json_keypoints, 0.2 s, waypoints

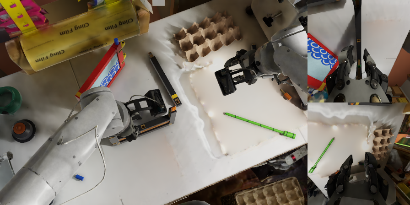R 469 -367 139, 29 26 -92, 95 0 30, 35. L 431 -34 118, 1 -27 -96, -100 5 -2, 26. Camera 200 2 1063, 28 -12 -95, -39 -92 0
{"right": {"points": [433.7, -398.1, 249.6, 442.5, -367.5, 130.7, 494.7, -367.3, 147.2]}, "left": {"points": [430.4, -1.9, 233.8, 408.2, -33.0, 117.7, 454.7, -35.2, 118.7]}}

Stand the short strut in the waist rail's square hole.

{"right": {"points": [438.3, -407.6, 240.9, 445.4, -389.5, 119.2, 498.4, -381.2, 136.6]}, "left": {"points": [430.3, -1.4, 233.7, 408.1, -33.1, 117.7, 454.6, -35.2, 118.7]}}
